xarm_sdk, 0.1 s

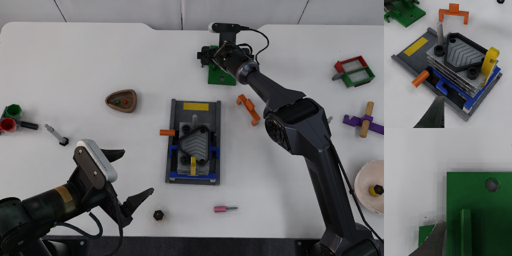R 582 -106 39, 58 -5 -82, -8 -100 1, 89. L 152 117 259, 49 -65 -58, -78 -62 3, 93. Camera -1 1 858, 38 0 -92, -1 -100 0
right.set_servo_cartesian([581.7, -106.5, 39.3, 179.6, -35.3, -4.2])
right.set_gripper_position(761)
left.set_servo_cartesian([152.2, 116.6, 258.5, 177.2, -54.7, -49.3])
left.set_gripper_position(797)

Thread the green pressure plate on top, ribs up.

right.set_servo_cartesian([585.7, -107.3, 31.5, 179.8, -35.0, -4.8])
right.set_gripper_position(752)
left.set_servo_cartesian([152.2, 116.6, 258.6, 177.2, -54.7, -49.3])
left.set_gripper_position(799)
